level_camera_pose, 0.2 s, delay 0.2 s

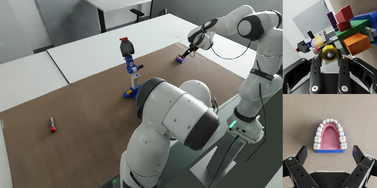R 370 813 1285, -38 87 31, 63 0 78, 87. L 92 748 699, -59 2 81, -38 88 -29, 35. Camera 868, 0 70 71, 100 0 0
R592703571462587531563500578087 L523687425441502581462588471035

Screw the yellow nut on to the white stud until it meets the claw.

R592703571461587531563500578088 L522687426441501581420516442000
